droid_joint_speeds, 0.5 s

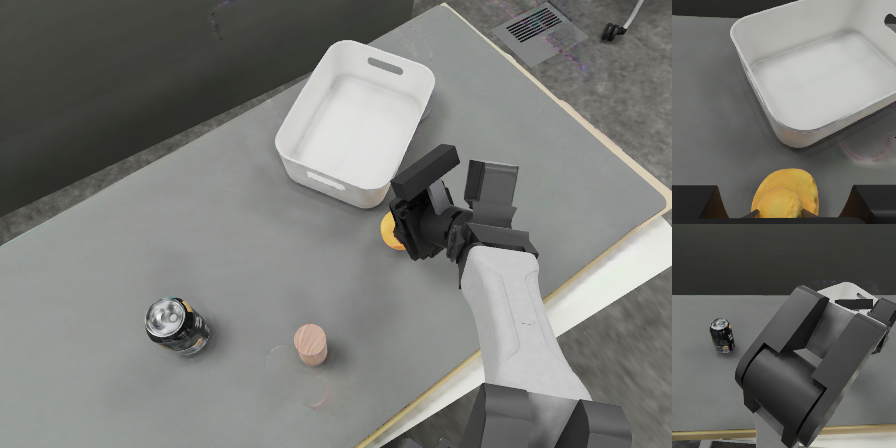R joints -64 95 61 -19 -36 -36, 242 -313 79, 74 -18 -65, -26 -96 -3, 30. Camera 149 -1 759, 25 -34 -91, -81 -58 -1

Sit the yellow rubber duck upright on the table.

[0.41, 0.02, 0.00, 0.12, 0.11, 0.15, 0.73]
